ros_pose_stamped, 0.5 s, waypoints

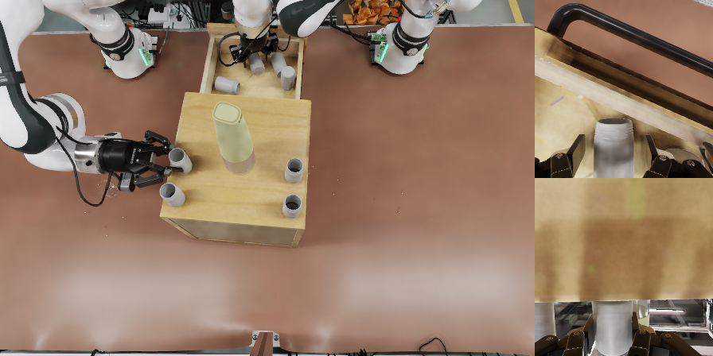R 568 -181 366, 8 100 -1, -100 8 0, 40. L 174 -19 231, -18 -3 -98, -31 95 3, 66. Camera 854 37 1046, -34 -2 -94, 0 100 -2
right_pose: {position: {x: 0.5676, y: -0.1812, z: 0.3661}, orientation: {x: -0.480, y: 0.523, z: 0.477, w: 0.518}}
right_gripper: {position: 0.0400}
left_pose: {position: {x: 0.1742, y: -0.0186, z: 0.2311}, orientation: {x: 0.155, y: -0.984, z: 0.000, w: 0.090}}
left_gripper: {position: 0.0661}

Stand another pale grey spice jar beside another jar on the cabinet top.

right_pose: {position: {x: 0.5646, y: -0.1820, z: 0.3645}, orientation: {x: -0.476, y: 0.525, z: 0.477, w: 0.519}}
right_gripper: {position: 0.0077}
left_pose: {position: {x: 0.1740, y: -0.0191, z: 0.2266}, orientation: {x: 0.147, y: -0.985, z: 0.010, w: 0.085}}
left_gripper: {position: 0.0628}
